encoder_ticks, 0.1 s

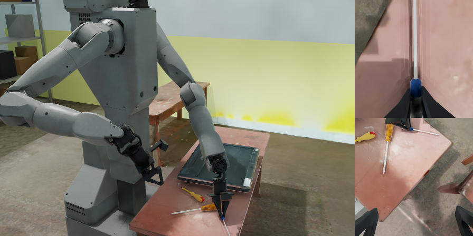R joints 29 -57 -12 111 -15 -36 49, 427 -410 287, 36 41 -84, 75 -66 0, 89. L joints 43 0 -81 -39 40 34 9, 604 -172 24, 25 -35 -90, -82 -57 -1, 13. Torso joints -364. Base. Camera 981 -1289 893, -44 83 -34, 88 47 0
2376,1401,1908,3309,1872,1636,2605,89,2538,2044,1131,1607,2506,2440,2154,13,-364,0,0,2048

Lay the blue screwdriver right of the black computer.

2376,1401,1908,3309,1872,1636,2605,89,2538,2042,1130,1609,2504,2438,2155,0,-364,0,0,2048
